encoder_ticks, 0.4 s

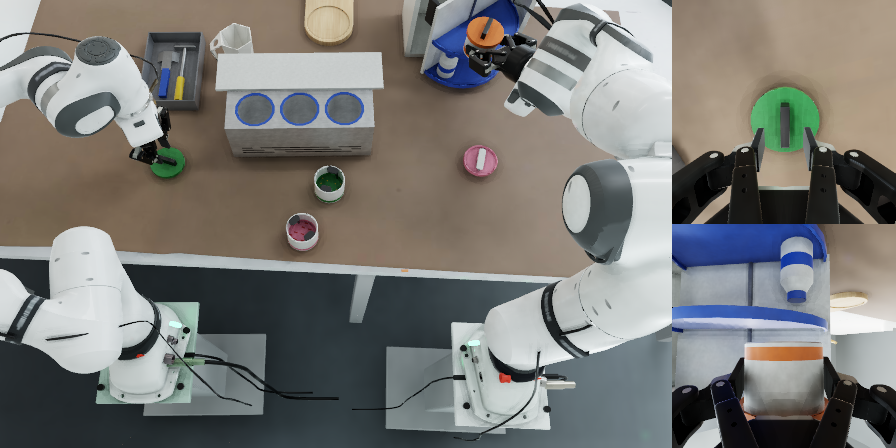R joints 13 -1 -11 -133 117 148 46, 637 -316 179, 77 50 -41, -55 84 -1, 70. L joints 104 59 -110 -152 58 109 60, 380 397 57, 0 0 -100, -97 26 0, 40. Camera -187 -27 1094, 37 1 -93, 6 -100 1
2195,2039,1921,532,3376,3734,2567,70,3230,2723,791,324,2713,3283,2731,40

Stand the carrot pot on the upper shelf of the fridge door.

2202,2080,1928,575,3383,3747,2580,30,3224,2715,818,315,2732,3307,2725,40
